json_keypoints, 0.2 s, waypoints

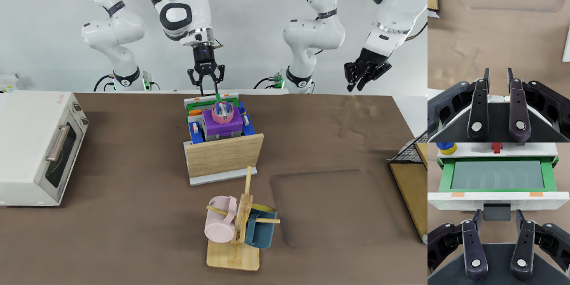R 300 -25 181, 69 15 -71, 19 -98 -2, 51. L 410 430 316, 0 0 -100, 11 -99 0, 28. Camera 1031 -35 884, -58 3 -81, 1 100 2
{"right": {"points": [217.6, -42.3, 266.4, 293.8, 9.9, 182.1, 307.2, -59.3, 180.8]}, "left": {"points": [410.2, 430.1, 435.9, 412.6, 406.0, 315.9, 407.3, 454.1, 315.9]}}

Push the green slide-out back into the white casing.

{"right": {"points": [237.0, -37.5, 268.1, 313.0, 15.9, 184.2, 326.8, -53.9, 182.5]}, "left": {"points": [410.3, 430.2, 436.0, 412.7, 406.3, 316.1, 407.4, 454.0, 316.0]}}
